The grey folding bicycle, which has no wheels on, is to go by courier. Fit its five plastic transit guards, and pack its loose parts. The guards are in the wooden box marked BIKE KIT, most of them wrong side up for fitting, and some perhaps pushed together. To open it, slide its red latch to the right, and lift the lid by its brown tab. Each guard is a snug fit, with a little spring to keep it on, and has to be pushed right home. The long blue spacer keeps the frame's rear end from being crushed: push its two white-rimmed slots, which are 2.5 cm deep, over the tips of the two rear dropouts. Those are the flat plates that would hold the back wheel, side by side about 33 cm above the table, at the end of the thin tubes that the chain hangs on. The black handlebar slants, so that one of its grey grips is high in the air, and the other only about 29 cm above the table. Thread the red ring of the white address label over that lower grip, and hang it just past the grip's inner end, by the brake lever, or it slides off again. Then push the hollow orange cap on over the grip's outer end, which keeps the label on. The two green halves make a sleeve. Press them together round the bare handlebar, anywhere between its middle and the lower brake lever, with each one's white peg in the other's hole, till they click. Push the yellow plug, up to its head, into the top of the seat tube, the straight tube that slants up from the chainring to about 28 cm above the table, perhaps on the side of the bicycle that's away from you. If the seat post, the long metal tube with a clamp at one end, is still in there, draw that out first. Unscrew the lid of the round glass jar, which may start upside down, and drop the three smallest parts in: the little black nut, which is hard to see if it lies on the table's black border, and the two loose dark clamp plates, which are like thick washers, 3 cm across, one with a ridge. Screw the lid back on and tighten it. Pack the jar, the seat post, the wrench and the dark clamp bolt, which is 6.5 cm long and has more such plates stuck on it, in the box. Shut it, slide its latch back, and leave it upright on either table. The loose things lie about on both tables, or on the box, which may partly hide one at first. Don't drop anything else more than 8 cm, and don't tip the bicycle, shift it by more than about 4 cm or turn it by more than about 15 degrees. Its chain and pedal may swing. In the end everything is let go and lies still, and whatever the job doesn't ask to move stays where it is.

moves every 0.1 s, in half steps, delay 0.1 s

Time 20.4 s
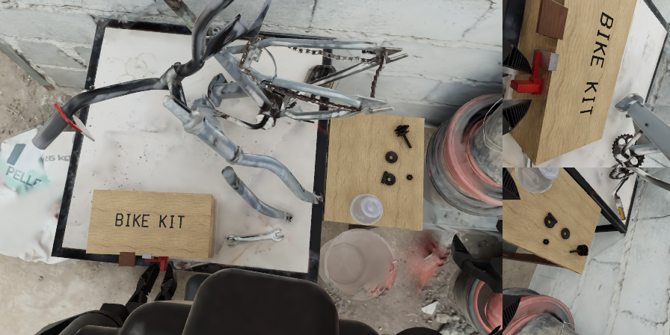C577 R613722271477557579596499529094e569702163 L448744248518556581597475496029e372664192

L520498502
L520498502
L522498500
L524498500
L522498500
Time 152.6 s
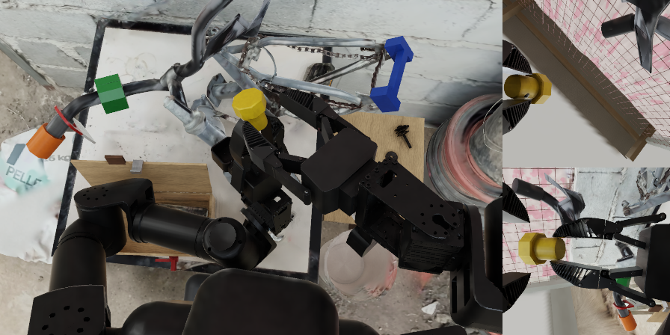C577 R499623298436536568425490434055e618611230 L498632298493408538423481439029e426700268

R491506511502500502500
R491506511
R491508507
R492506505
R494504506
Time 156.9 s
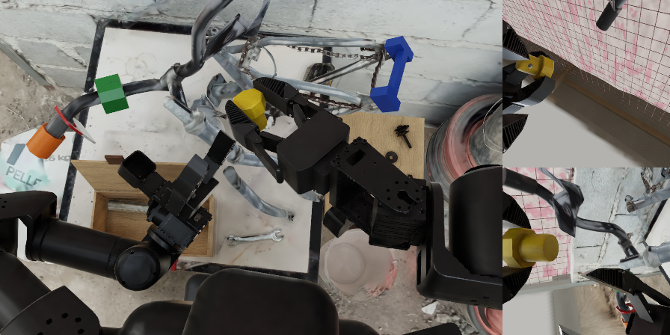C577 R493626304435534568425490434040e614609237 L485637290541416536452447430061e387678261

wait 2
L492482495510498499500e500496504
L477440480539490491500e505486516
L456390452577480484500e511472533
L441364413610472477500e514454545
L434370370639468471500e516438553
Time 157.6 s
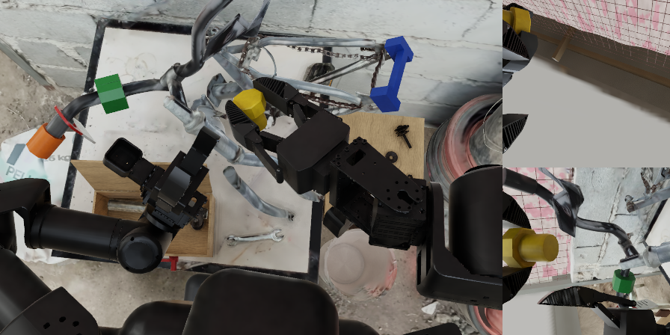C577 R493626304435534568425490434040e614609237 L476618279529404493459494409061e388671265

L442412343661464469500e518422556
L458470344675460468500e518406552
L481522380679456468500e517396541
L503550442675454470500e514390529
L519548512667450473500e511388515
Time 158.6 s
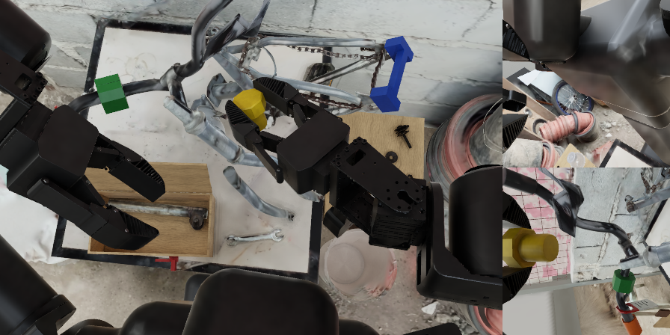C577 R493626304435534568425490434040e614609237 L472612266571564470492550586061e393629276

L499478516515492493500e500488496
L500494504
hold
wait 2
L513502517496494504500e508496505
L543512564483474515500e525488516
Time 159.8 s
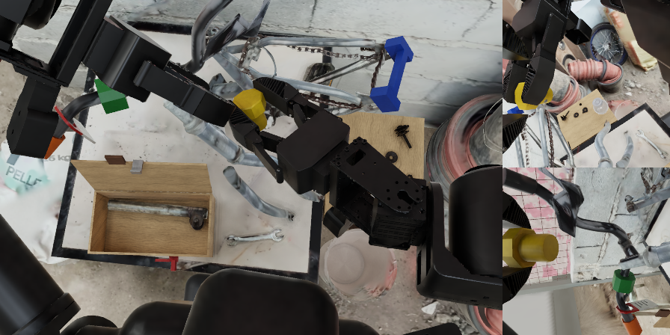C577 R493626304435534568425490434040e614609237 L490620301565575491443556559061e403621281

L503502508
hold
hold
hold
L508506501
L512510501
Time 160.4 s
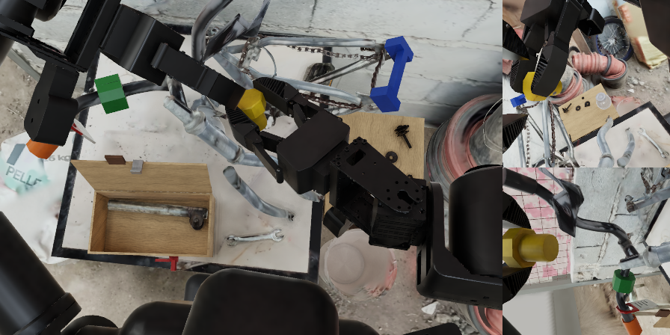C577 R493626304435534568425490434040e614609237 L491620302565576492442556559061e405620281

L512510503
L512510501500498502495e500488494
L512510501500498500495e498486494
L506510502
L504510502
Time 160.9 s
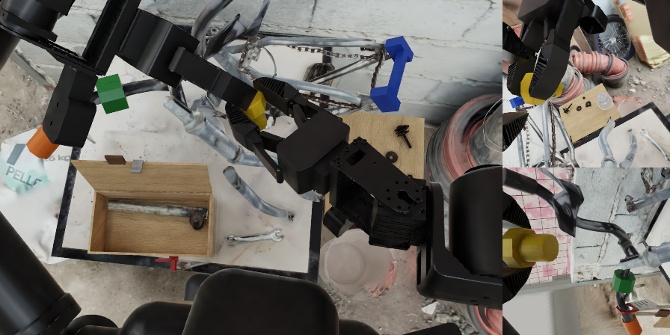C577 R493626304435534568425490434040e614609237 L494622302565576492441556558057e405619281

L504508498
L506510498
L506510498
L504508498
L504506498e500494498
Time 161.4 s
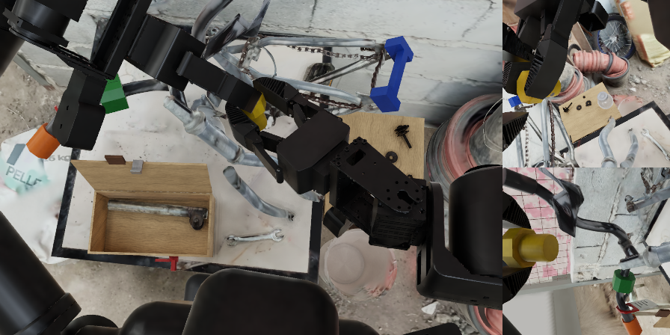C577 R493626304435534568425490434040e614609237 L495624302565576492441556558057e405620281

L504506500e502494498
L502506502
L504506500
L504508500
L504508498
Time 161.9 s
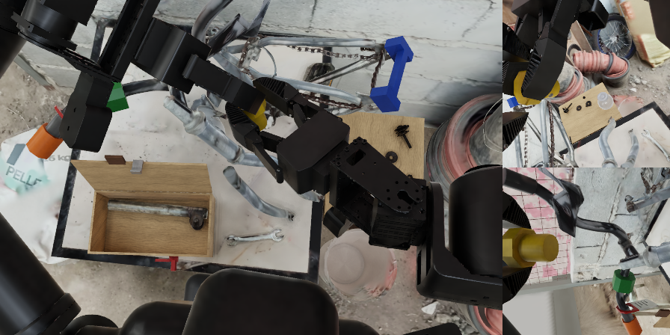C577 R493626304435534568425490434040e614609237 L496625302565576493441556558057e405619281

L504508498
L504508498
L502504500500500500460
L500502500500500500460
L500500500500500500460
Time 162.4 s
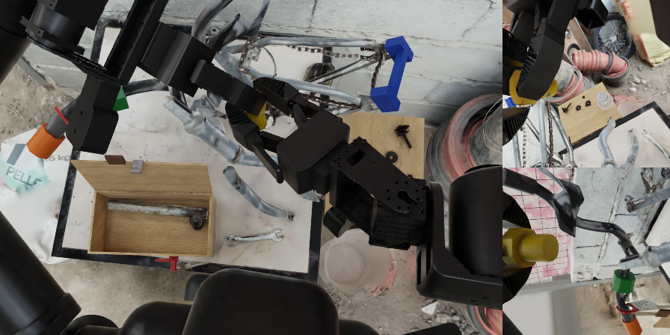C577 R493626304435534568425490434040e614609237 L497627302565576493441556558040e405620281

L500500500500500500462
L500500500500500500462
L500500500500502500461
R500500500500500500534
R500500500500500500534
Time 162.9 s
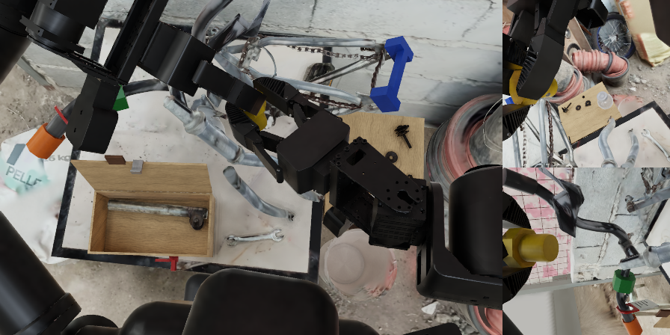C577 R493625304435534568425490435041e614609237 L497626302565576492441556559040e405620281

R500500500500500500530
R500500500500500500515
R500500500500500500505
hold
hold
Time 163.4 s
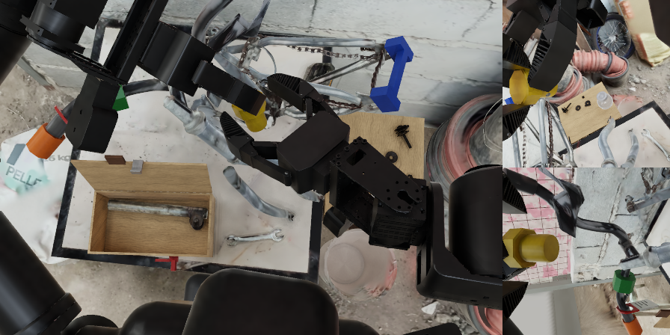C577 R493625304435534568425490435073e614609237 L497627302565576492441556559040e404621281

hold
L482496529496490494490e486512497
L428494603490464479490e455542488
L348508679483436465490e422574472
L282536701479420462490e409586457
L268558666478424470490e420574450
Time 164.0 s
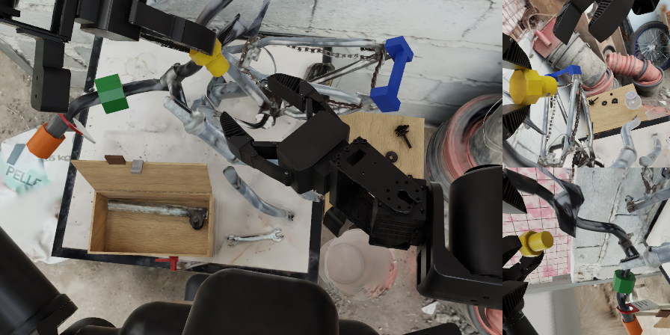C577 R493625304435534568425490435073e614609237 L470629332577562514437572528040e395630277

L330550597485448481490e449544462
L427524534494480494490e479518482
L488504505
hold
hold
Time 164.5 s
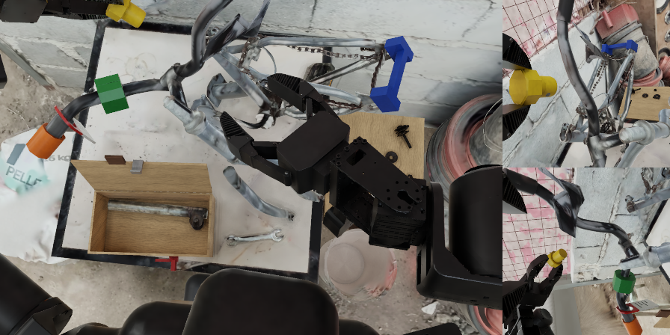C577 R493625304435534568425490435073e614609237 L449635344578557527439579510040e387638273

hold
L503510512498498502490e506500506
L517542541491494507490e526502526
L534588575483488517490e554504548
L549626592478484524490e577508562
L553652590476484528490e595512564
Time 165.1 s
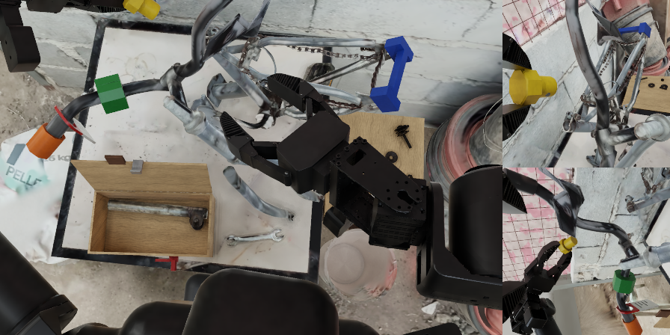C577 R493625304435534568425490435073e614609237 L455651358568568527430571497040e397639280

L550656574475486532490e604512560
L540646555479486532490e599512548
L527616534484488527490e578512530
L513572517489492517490e551508518
L506530506495498508490e523502508
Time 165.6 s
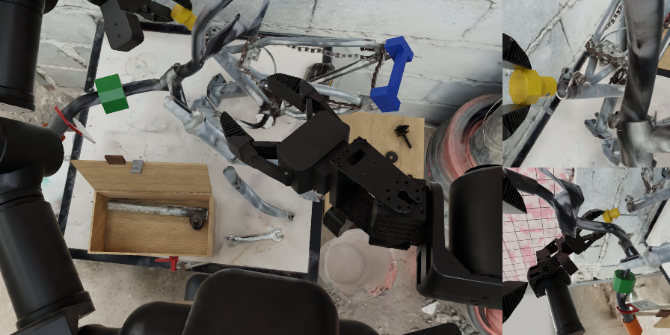C577 R493625304435534568425490435073e614609237 L464683370547586520416550479040e417641290

L498508502
Le492502497
Le490502497
Le490502497
Le490502497
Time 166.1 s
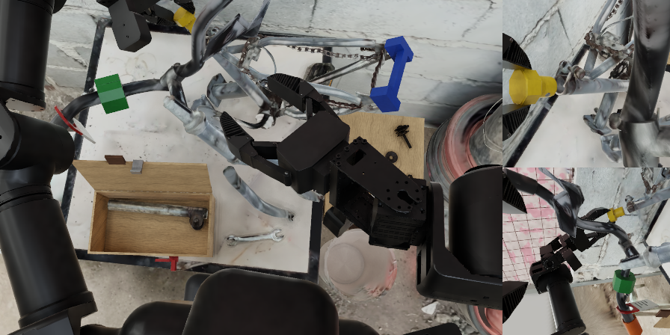C577 R493625304435534568425490435073e614609237 L464684371546587520415549479040e420641292

L504500498502502506490e504496500
L508504497501506512490e518492503
L508504495501506514490
L506504498499504514490
L504504498499504508490e532490506
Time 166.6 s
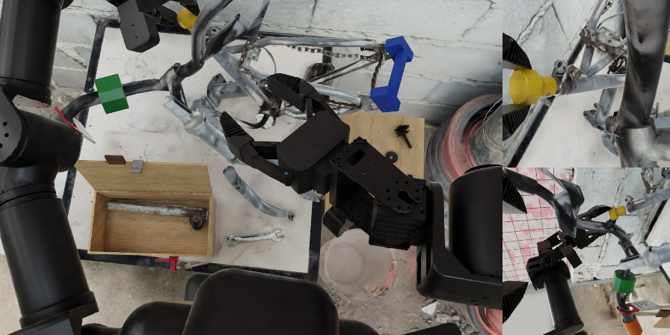C577 R493625304435534568425490435073e614609237 L466685370538590518411541483040e423640292

L504502500502502506490
L500504500502502506490
L502506496500502506490
L504506496499502508490
L504504498
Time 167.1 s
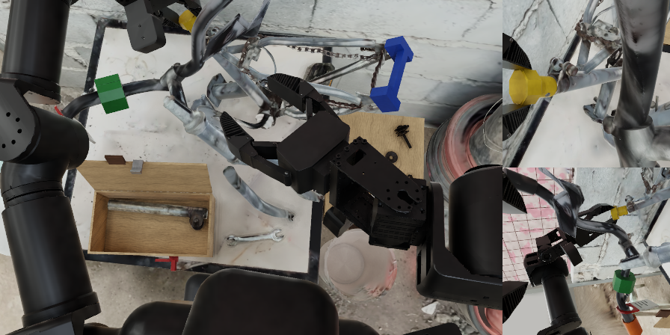C577 R493625304435534568425490435073e614609237 L467686369534592518408537485040e426638293

L504504498
L502506498
L500506498
L500508498
L502504498
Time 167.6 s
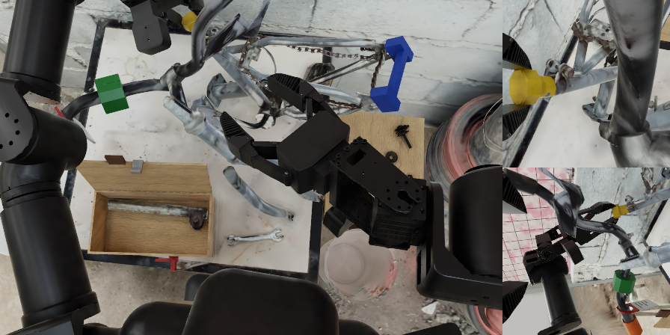C577 R493625304435534568425490435073e614609237 L468686369533593518408536485040e425639293

L502504498
L506502500
L506500500
L506500500
L504500500
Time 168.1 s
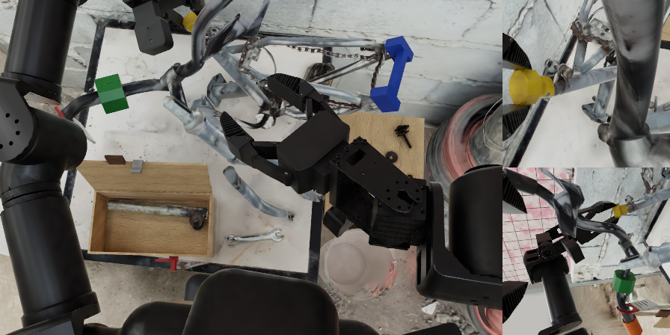C577 R493625304435534568425490435073e614609237 L468687369532593518408535485040e425639293

L504500498
L504500498
L506498500
L504498500
hold
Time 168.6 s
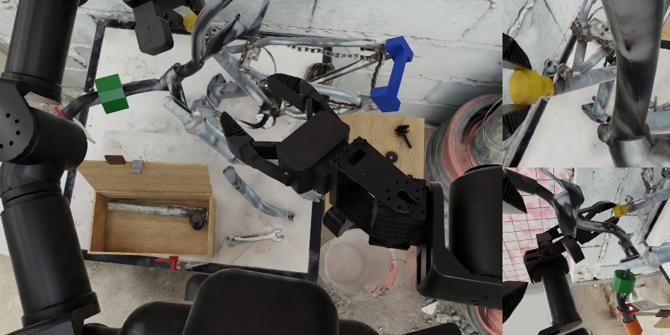C577 R493625304435534568425490435073e614609237 L468687369532593518408535485040e425639293

hold
hold
hold
L500502498501498490490
L498506498499494482490
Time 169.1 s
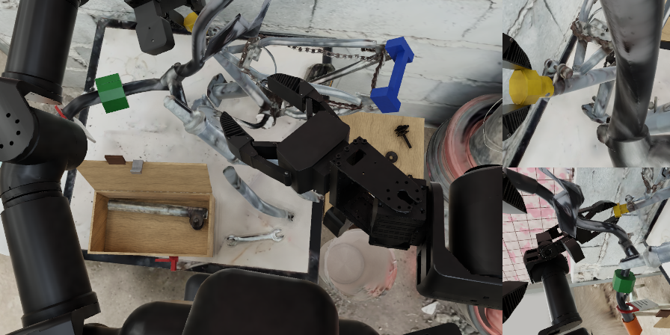C577 R493625304435534568425490435073e614609237 L469687369535592519409538484040e423640292

L496508496500492480490
L496510494499492482490
L500510494501496490490
L504512494
L504512494
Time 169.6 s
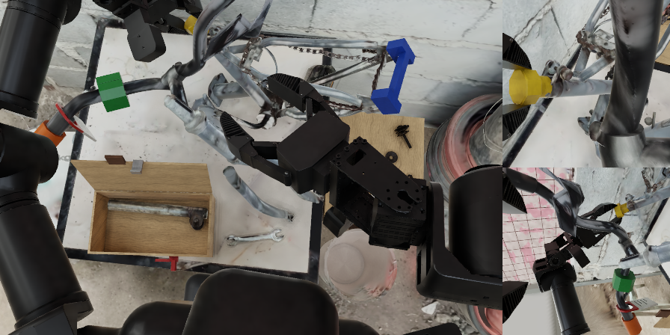C577 R493625304435534568425490435073e614609237 L469688368545587521415549480040e412645289

L504510494
L504512494
L502510496
L502508496
L502510496
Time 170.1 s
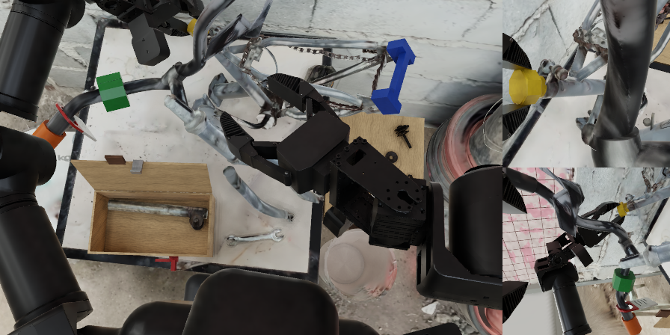C577 R493625304435534568425490435073e614609237 L470690368545587521415549480040e411646288

L502510494
L502510494
L502510496
L504512494
L504512494
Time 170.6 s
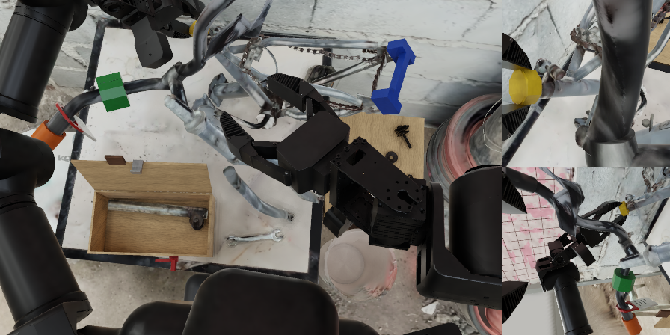C577 R493625304435534568425490435073e614609237 L471691367545587521415549479040e410647288

L502510496
L500506496
L500506496
L500506496
L500506496
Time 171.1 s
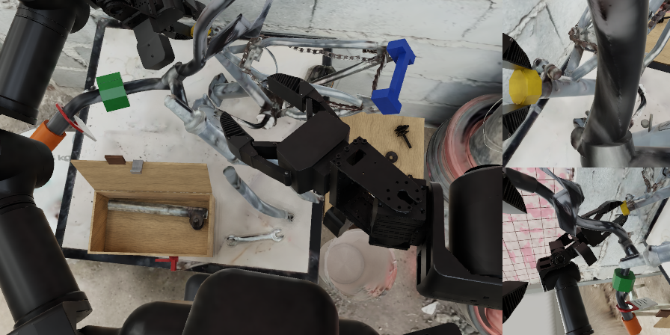C577 R493625304435534568425490435073e614609237 L471692367545587521415549479040e410647288

L500506496
L500506498
L500506498
L500506498
L500504498
L500504498
L500504498
L500504498
L500504498
L500504498
L500504498
L498502498500502500534
L498500500500502500534
L498500502498500502530
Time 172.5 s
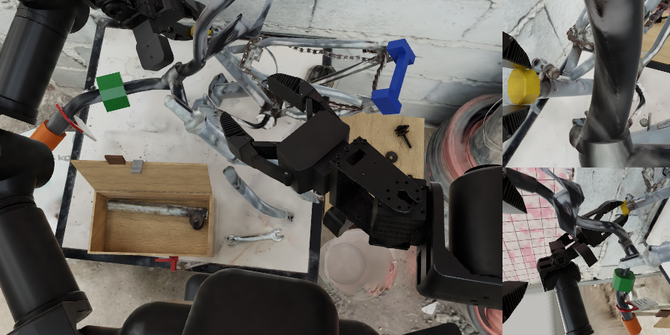C577 R493625304435534568425490435073e614609237 L472692366546587520415549481059e410647288

L492498505500496502514
L491496507
L492496505
L489496507
L492496505
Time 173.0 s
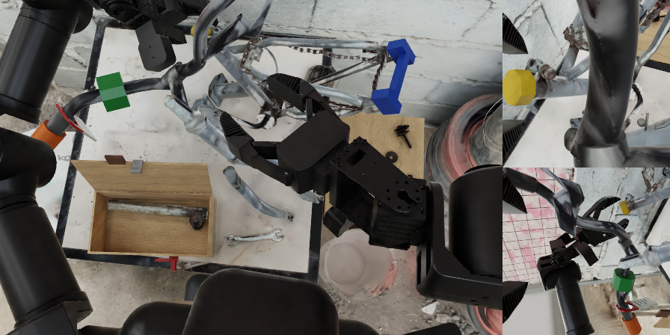C577 R493625304435534568425490435073e614609237 L472692366545587520415549480073e410647288

L496496504
hold
hold
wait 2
L498498498500500498500e498500500
L494490494500500494500e485502493
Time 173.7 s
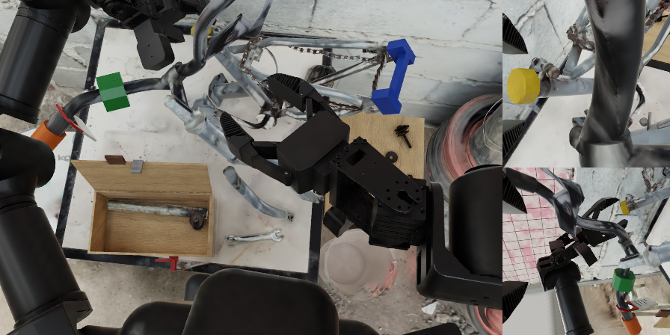C577 R493625304435534568425490435073e614609237 L471692367545587521415549480073e408647287

L489480485501500488500e469504486
L484470477501500482500e452508474
L476462468504500478500e439510465
L471450458504500476500e427508454
L466442443504502476500e422506442
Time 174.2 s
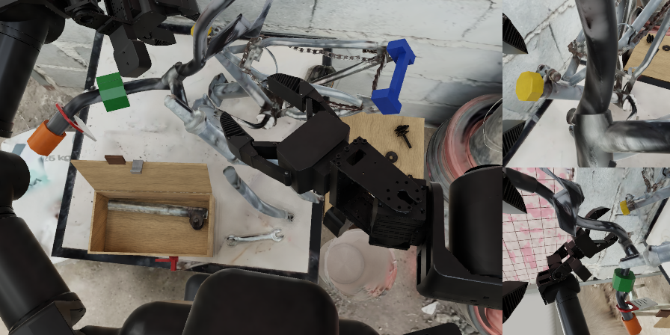C577 R493625304435534568425490435073e614609237 L466682360559578523425563481073e396648279

L465436431506502476500e419504431
L464432419508500477500e416502417
L469430405508502479500e421496408
L474432394507504483500e429490402
L481438386505504484500e438486397
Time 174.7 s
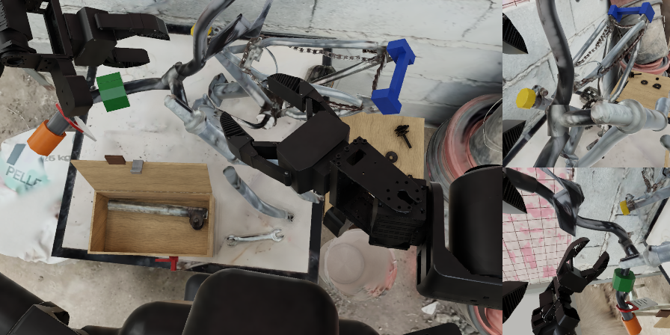C577 R493625304435534568425490435073e614609237 L457664338574562527439578486073e376647258

L487446381503504488500e448480394
L498458377503504492500e458476394
L507468380500504494500e468474397
L513478385e479474406
L518486397498504500500e488472417
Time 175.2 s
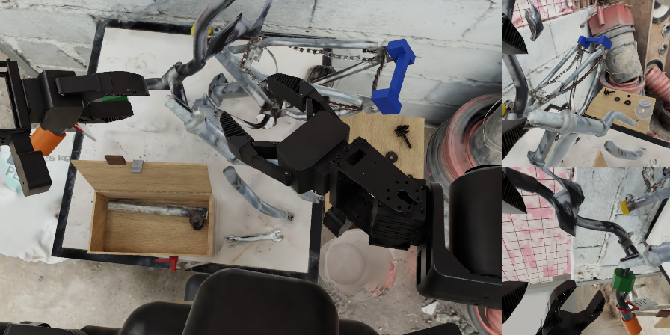C577 R493625304435534568425490435073e614609237 L456652308579555526446583489073e366641232

L521496409496506502500e496470429
L518504427496504502500e498474444
L514504445e501482456
L510502469498502502500e502490476
L505500488e500496494
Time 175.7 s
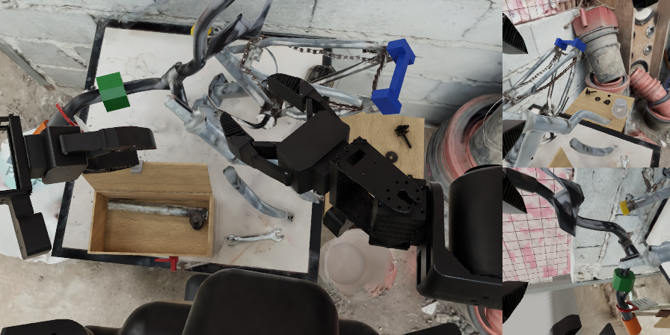C577 R493625304435534568425490435073e614609237 L460651291579556523445583489073e365636218

hold
hold
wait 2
L502506498e500500502
L508520501500504502500e499506514
L516542501500510506500e499514532
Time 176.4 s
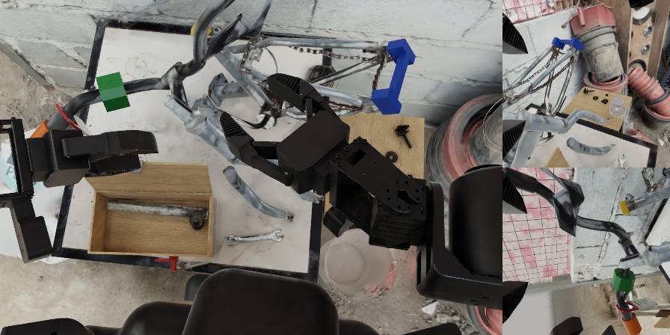C577 R493625304435534568425490435073e614609237 L461653291579557522443582489073e365637220

L528558500499516508500e500522550
L536576499501520512500e503528562
L542594495503524514500e508534573
L551604488505528516500e514536581
L560612481505534518500e523538592
